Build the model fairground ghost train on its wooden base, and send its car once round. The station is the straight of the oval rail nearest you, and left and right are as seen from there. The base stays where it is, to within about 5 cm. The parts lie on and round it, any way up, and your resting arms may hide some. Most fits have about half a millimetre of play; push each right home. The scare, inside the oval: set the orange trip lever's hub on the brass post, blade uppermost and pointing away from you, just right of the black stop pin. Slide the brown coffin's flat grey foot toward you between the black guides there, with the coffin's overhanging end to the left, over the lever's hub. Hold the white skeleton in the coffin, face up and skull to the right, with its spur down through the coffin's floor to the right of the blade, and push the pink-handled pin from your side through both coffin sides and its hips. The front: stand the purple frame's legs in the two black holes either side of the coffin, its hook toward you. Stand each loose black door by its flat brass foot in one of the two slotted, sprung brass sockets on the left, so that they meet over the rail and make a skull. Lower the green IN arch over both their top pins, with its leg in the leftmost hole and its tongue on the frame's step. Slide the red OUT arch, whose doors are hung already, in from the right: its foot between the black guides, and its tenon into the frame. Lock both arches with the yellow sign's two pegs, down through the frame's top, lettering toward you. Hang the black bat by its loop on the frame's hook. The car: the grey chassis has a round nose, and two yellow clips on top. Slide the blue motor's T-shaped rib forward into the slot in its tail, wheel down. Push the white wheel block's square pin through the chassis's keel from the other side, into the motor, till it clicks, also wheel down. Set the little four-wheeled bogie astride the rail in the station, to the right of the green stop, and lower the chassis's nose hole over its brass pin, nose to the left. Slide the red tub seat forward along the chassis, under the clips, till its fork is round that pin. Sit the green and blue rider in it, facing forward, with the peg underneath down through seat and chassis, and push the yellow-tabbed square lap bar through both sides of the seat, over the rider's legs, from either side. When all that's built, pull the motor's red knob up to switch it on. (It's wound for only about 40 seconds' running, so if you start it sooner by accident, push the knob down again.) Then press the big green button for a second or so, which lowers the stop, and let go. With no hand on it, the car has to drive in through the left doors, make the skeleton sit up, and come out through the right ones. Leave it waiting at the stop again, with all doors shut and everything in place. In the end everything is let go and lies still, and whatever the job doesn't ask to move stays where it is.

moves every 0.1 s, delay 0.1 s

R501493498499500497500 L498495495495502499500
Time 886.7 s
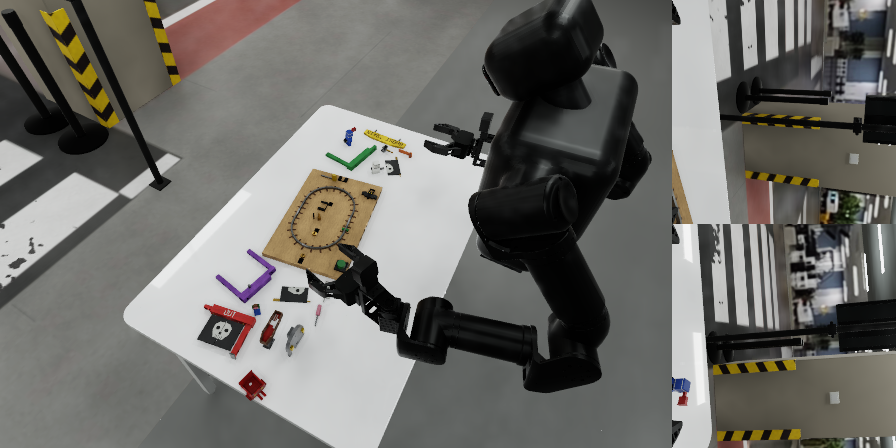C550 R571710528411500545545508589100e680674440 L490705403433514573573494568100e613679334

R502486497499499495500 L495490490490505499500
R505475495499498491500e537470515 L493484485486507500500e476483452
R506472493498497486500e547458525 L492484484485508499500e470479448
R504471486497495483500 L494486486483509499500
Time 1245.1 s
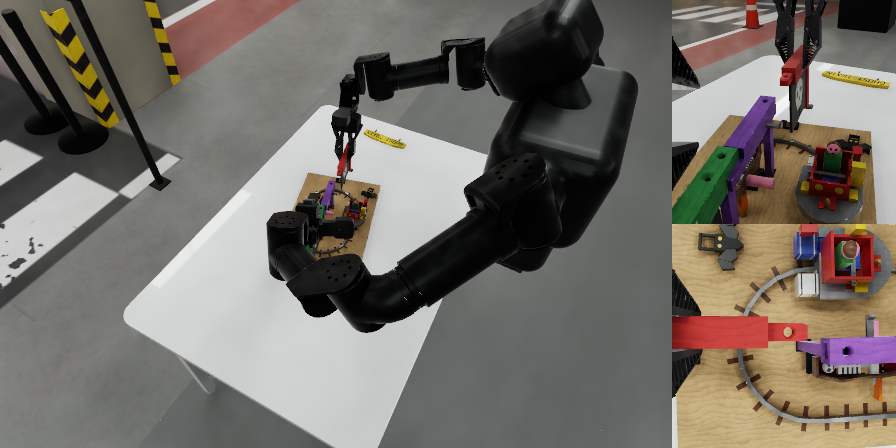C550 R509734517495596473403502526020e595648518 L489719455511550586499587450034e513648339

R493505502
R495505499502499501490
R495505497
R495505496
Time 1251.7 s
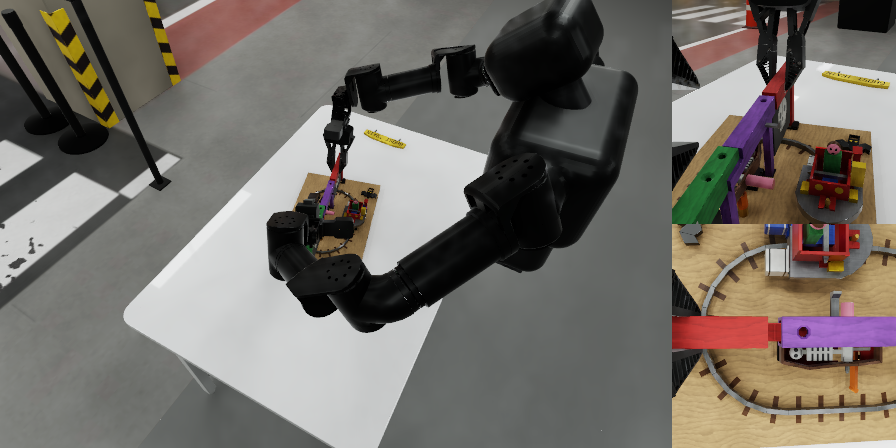C550 R503739508494596474403500524020e589650513 L489719455511550586499587450034e513648339

R498500492
R499500495
R499500497
R499500498
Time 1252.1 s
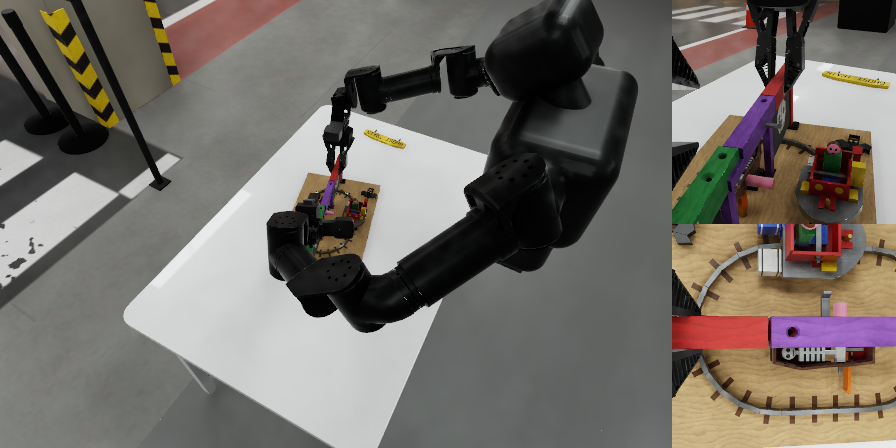C550 R503739507494596474403500524020e589650513 L489719455511550586499587450034e513648339

R499500498
R499500498
R500500498
R500500498
R500500498
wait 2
R500500499501500500514
R500500499501500500510
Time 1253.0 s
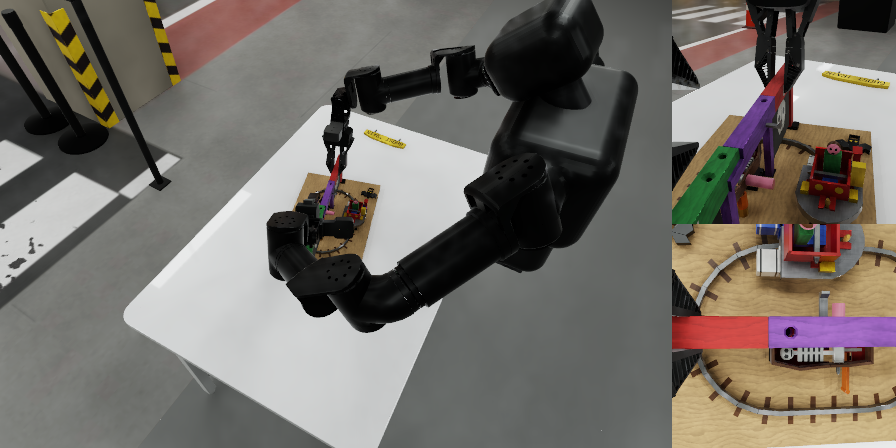C550 R503739507494596474403500524020e589650512 L489719455511550586499587450034e513648339

R500500500500500500508
R500501503
hold
hold
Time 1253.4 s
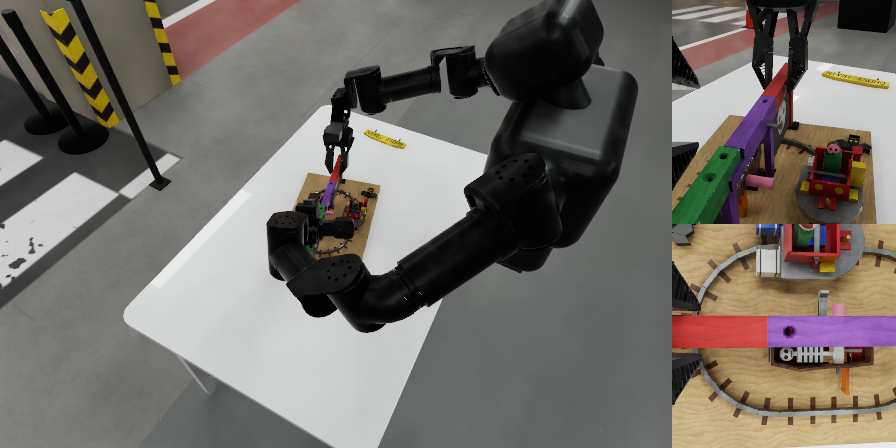C550 R503739506494596474403500524029e589650512 L489719455511550586499587450034e513648338

hold
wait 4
R500494502 L506500497500493496466
R501488503 L511499495500486492466
R501479507 L516501492499485489474
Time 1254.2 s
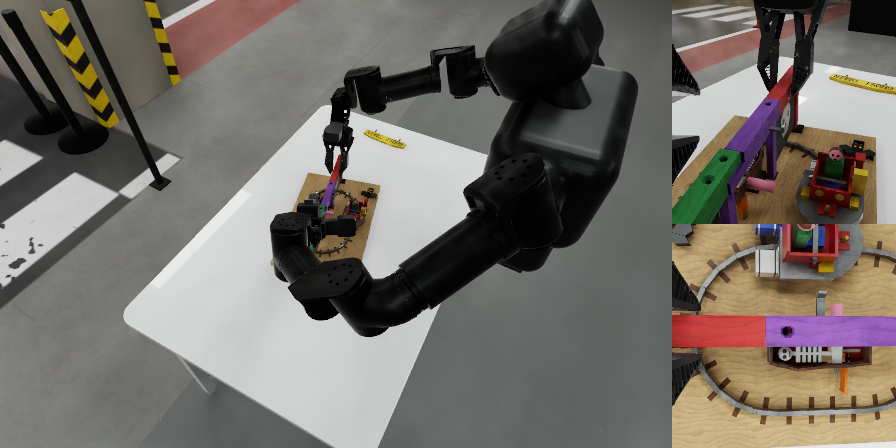C550 R503738506494596474403500524029e589650513 L489719455507549587506586450016e514648336

R501473508 L516500494499485489493
R509479518503496501524 L513501495500486491500
R517487526505491503524 L513502496500488492500
R521494527506491502519 L509502496500490493500
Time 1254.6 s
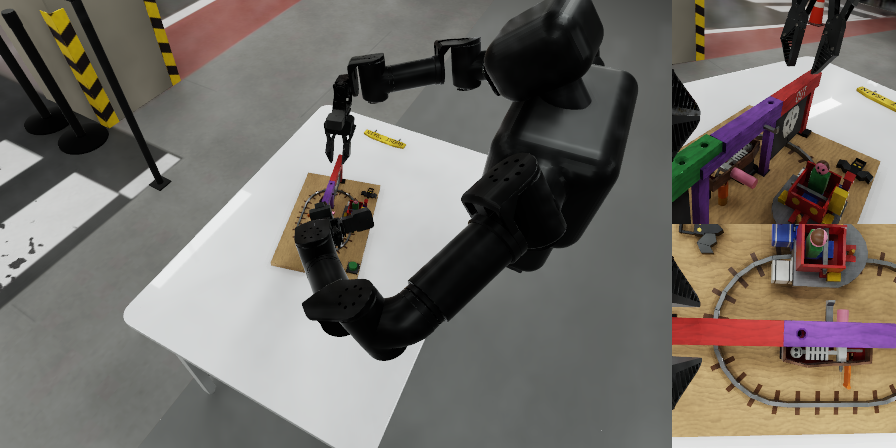C550 R506729513494597477402498518045e594646518 L495720453494550586531583454000e520648326

R521497527507490502508 L508501496500489493500
R521499526508487503500 L508502496500487493500
R519500524506490503500 L509502497500491494500
R519501523506490503500 L509502496499490493500
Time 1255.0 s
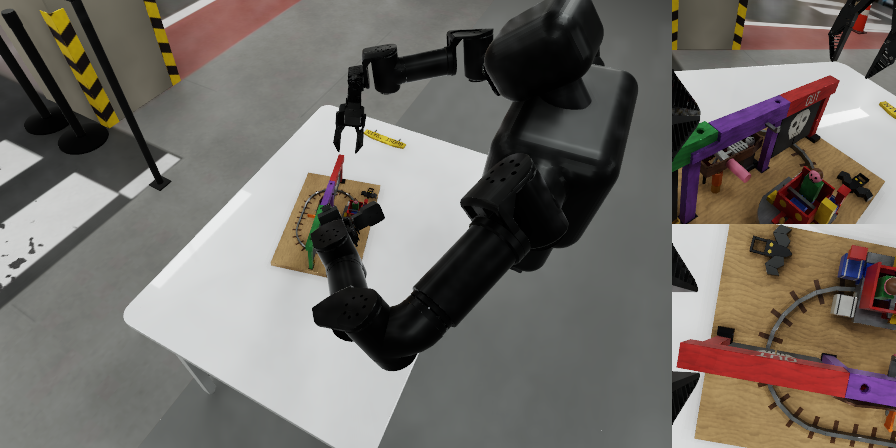C550 R513729523493599485400493504052e602644524 L498721452486551585544580459000e522649323

R521502526508487503500 L506502495499486492500
R518503521506491502500 L508501498500491494500
R517503520506490502500e518500506 L508502497500490494500
R520504523508486503500e521500507 L505503496500486492500
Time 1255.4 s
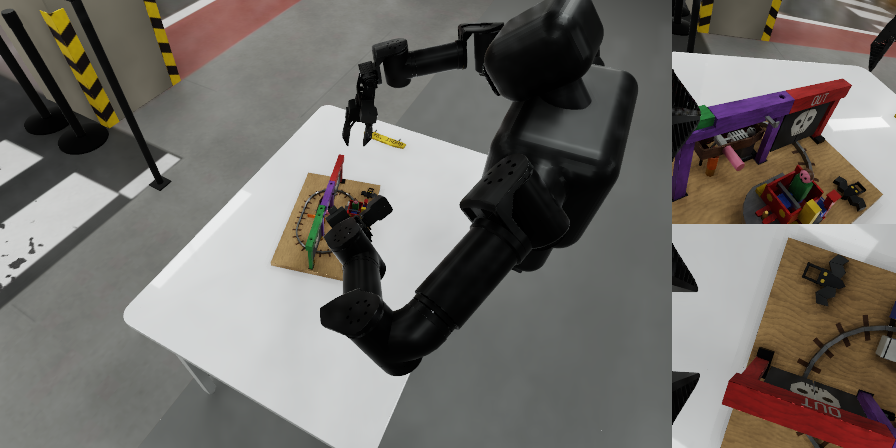C550 R519729532490599494401489488052e609642528 L501722450478553582557575466000e524650322

R517504518506492502500 L509502498500491493500
R516505518506491502500 L508502498500491494500e507510499
R517506522508487504500 L506503496500487492500e508513501
R518506520506492501500 L508503498500491493500
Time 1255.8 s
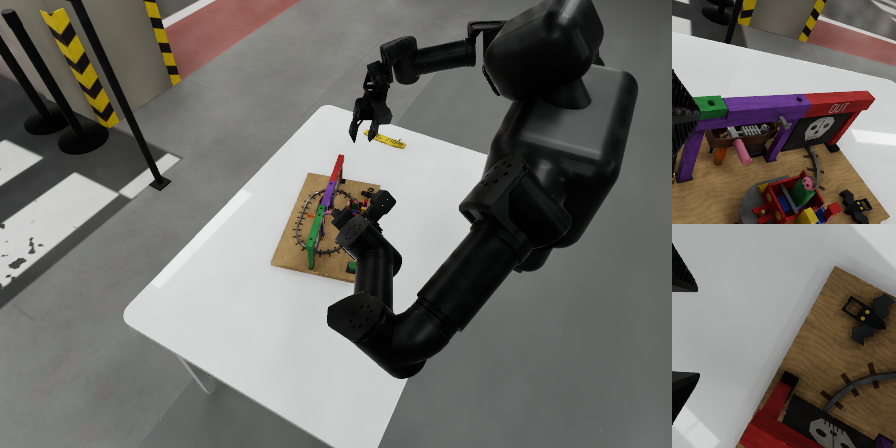C550 R526731543484599504406486469052e616641531 L504724449470557576571567478000e526654322

R517506517505491501500 L506502499500491494500
R518508521508486503500 L506504497499486492500
R518506520506492502500 L508502499500491494500
R517508517505492502500 L507501499500491495500
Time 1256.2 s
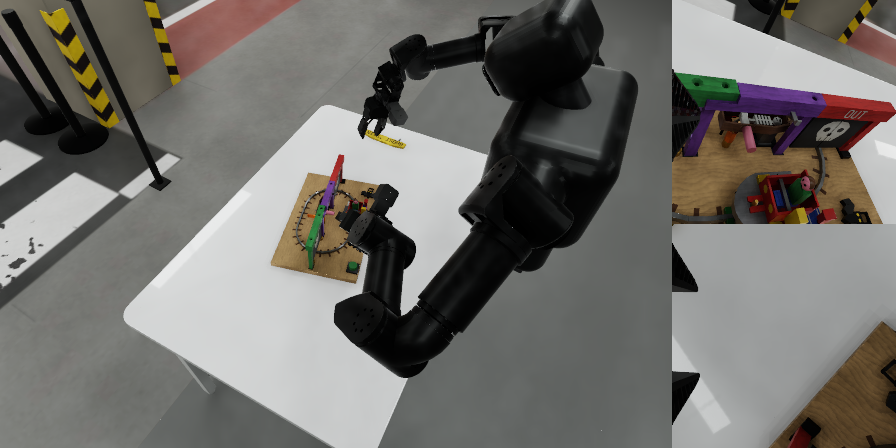C550 R533733551481598510411487456052e623639532 L507725448465560572579560489000e528658324

R519511521507487503500 L506505495499487493500
R520509519506491501500 L508502499500491494500
R518509517506491501500 L505503498500491494500
R518512520507488503500 L505505496500487493500
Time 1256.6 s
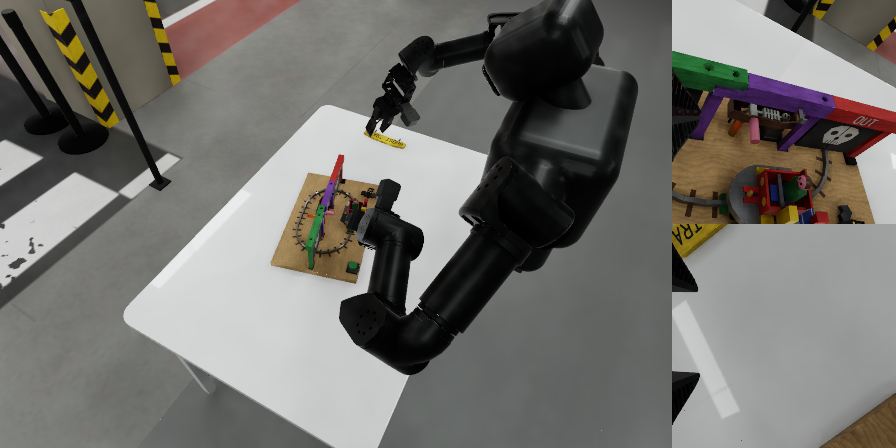C550 R537736558473595516420487441052e629637533 L508727447460564565585553501000e530663326

R521512519506492501500 L506504498500490494500
R520512518505492501500 L506504498500491494500
R518513520507488502500 L505505496500488493500
R522514522507491501500 L506505497500490493500
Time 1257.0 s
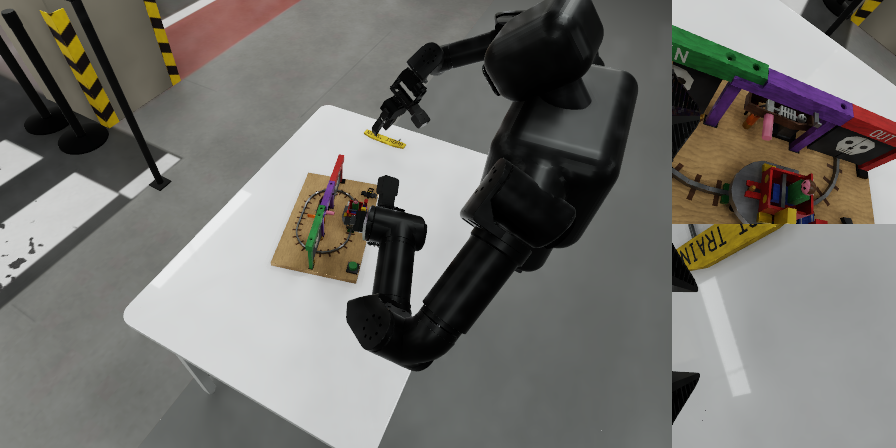C550 R544741567467592521431491428052e633637534 L512729446456568558589544515000e534670329

R521515521506492501500 L504505497499490494500
R520517523506491502500 L503506496499489494500e521521511
R524518525506491501500 L506506497500490493500
R524519525506492501500 L507508495499488492500
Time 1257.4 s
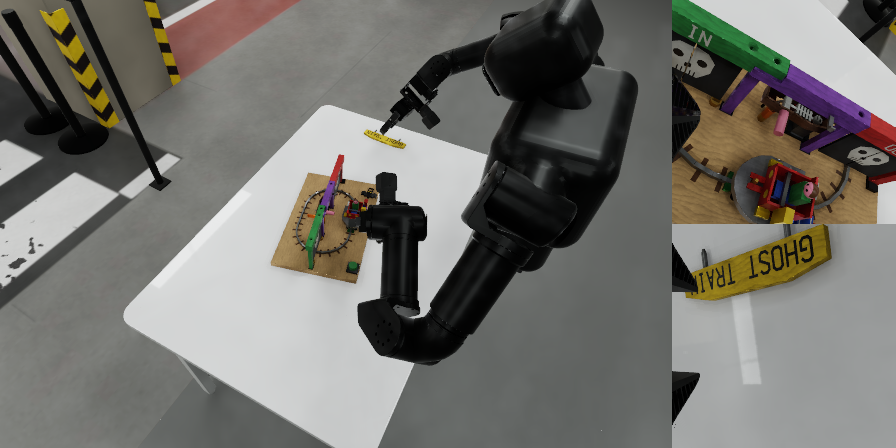C550 R550747576461589524442496419052e638637533 L514731445455573552589536527000e542678334

R523520526506492502500e508511496 L507509495499485492500
R519516519504495501500e506510497 L505506497500489494500
R509516512 L506508495500489493500e517511510
R498516510501499500500 L507510494499486491500e521513514
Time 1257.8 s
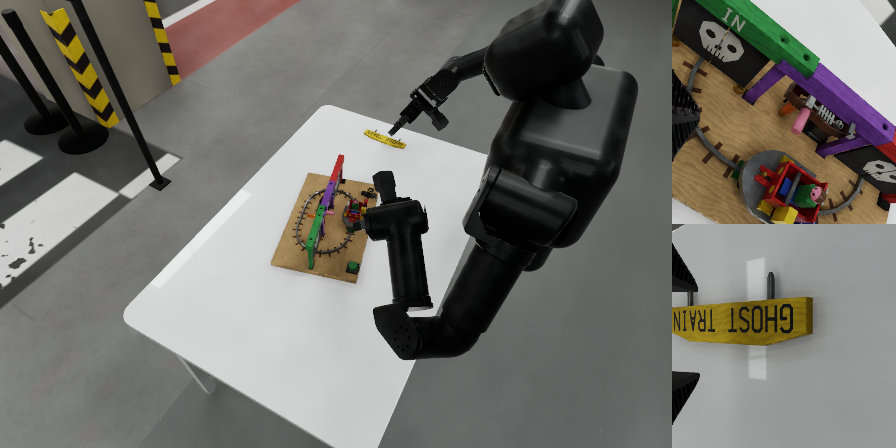C550 R556753583457587525449499414052e639640532 L517733443454577544586527543000e552685339

R499512506 L510513494499484489500
R503505503 L509514494499483490500
R502500502 L510515493499483490500
L512516493499484489500e519507511
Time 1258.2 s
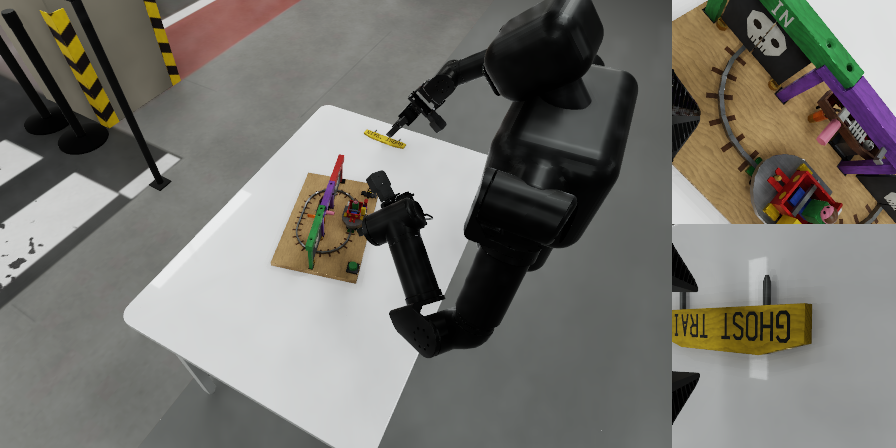C550 R555756585457587525449500414052e636643532 L520737442456583534578517560000e561690345

L512516493499484489500e514504508
L510517493498484490500
L513518494499484489500
L513520493499484489500
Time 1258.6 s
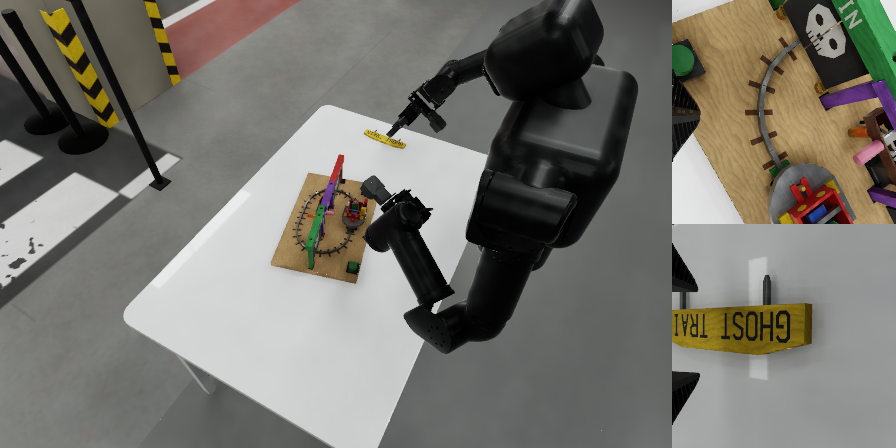C550 R555756585457587525449500414052e636643532 L525743440462590524564507576000e570693350

L512521493499486491500e513501501
L511519495500490494500e506500497
L509516495499493496500
L508512496499496496500
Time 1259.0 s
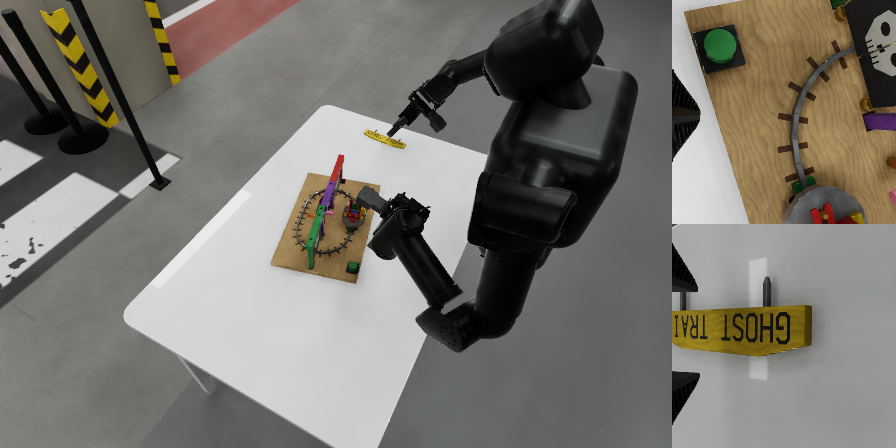C550 R555756585457587526449500414052e636643532 L529750438469593517550501587000e575694352

L503510498
L500509499
L499508499e491499493
L501508499e490498493
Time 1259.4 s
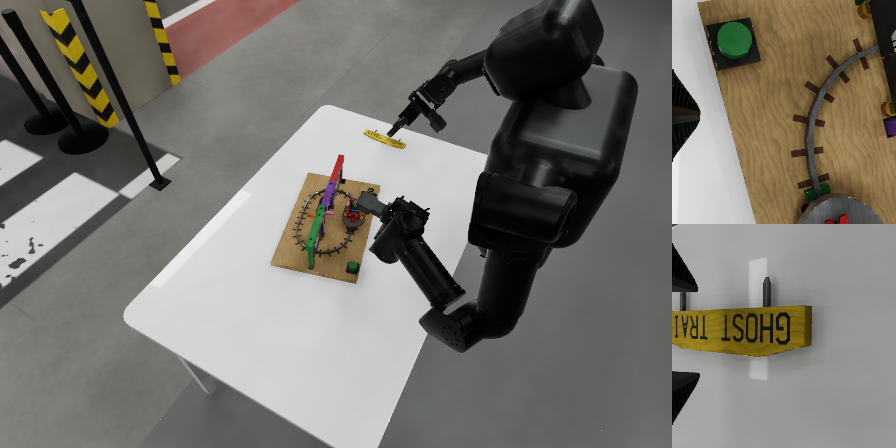C550 R555756585457587526449500414052e636643532 L530755437471594516547499588000e576693351

L500508499
L501508500
L500506500
L500503499
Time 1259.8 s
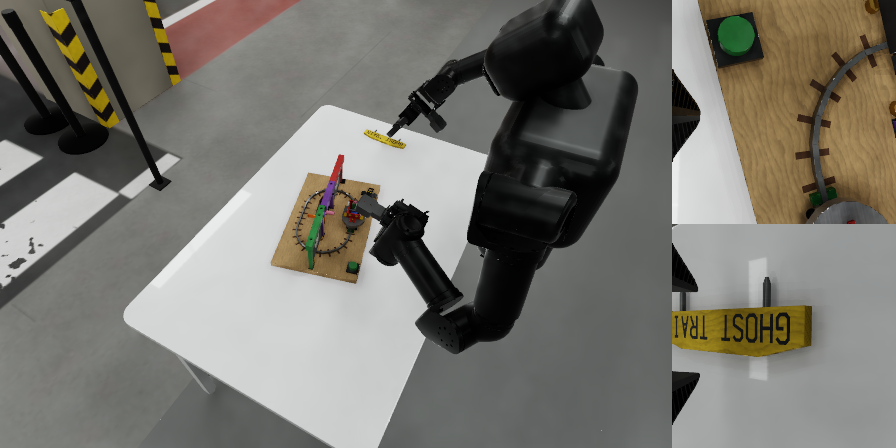C550 R555756585457587526449500414052e636643532 L530757437471594516548500588000e574693350

hold
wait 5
L500505500
L499511501
L499514500
